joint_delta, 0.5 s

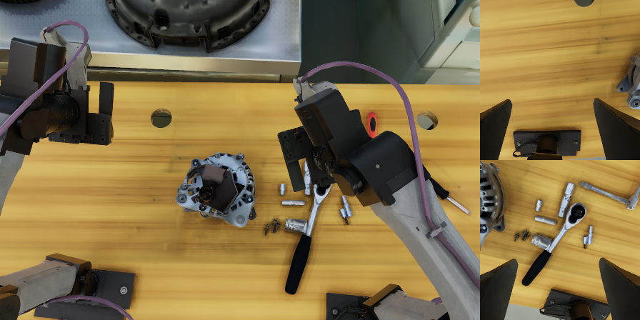R joints 39 82 89 -71 11 14, 243 -144 238, 45 12 -89, 37 -93 6, 86. L joints -8 76 88 -73 -4 -7, 267 279 254, 48 -1 -88, -1 -100 1, 86. Camera 1 -24 956, 32 3 -95, 10 -100 0

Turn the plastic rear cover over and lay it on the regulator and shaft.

R391467472482444453501 L500500500500500500501
